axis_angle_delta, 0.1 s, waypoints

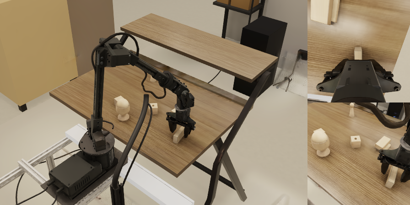R 241 -122 31, 2 0 -100, 14 -99 1, 39. Camera -478 -615 792, 61 52 -60, 64 -77 0

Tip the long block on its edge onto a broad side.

position: 0.0 0.3 -0.2; rotation: 0.41 0.12 0.90 0.7; gripper: 0.6
